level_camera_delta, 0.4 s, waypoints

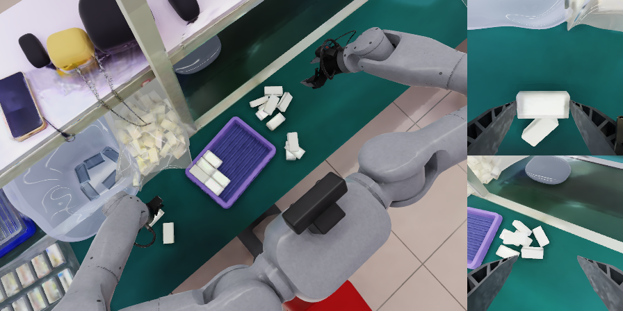R 252 898 504, -48 84 24, 46 1 89, 82. L -274 1034 32, 0 100 -1, 67 1 75, 68. Camera 1089, 0 97 23, 100 0 0

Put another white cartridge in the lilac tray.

L513473513501501500490
